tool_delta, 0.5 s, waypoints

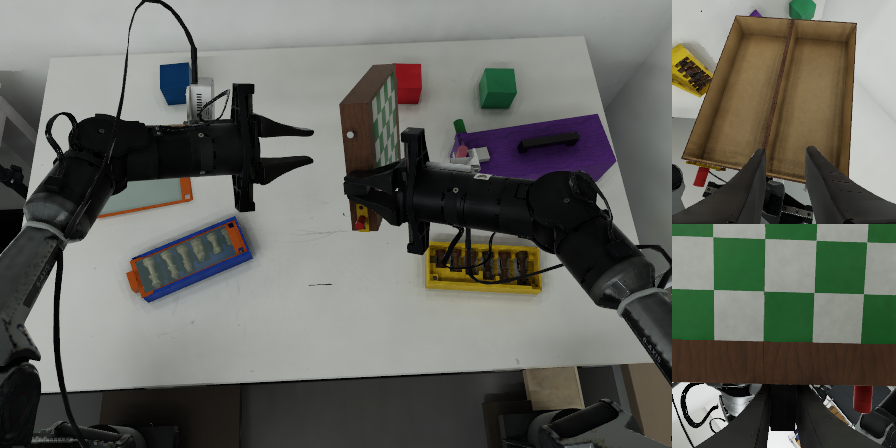R 23 584 279, -87 39 30, 11 75 -66, 14. L -45 586 331, 89 38 26, 5 -64 76, 25. Camera 853, 0 93 37, 100 0 0

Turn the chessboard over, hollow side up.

R471475496508488518486 L496502498500500501501
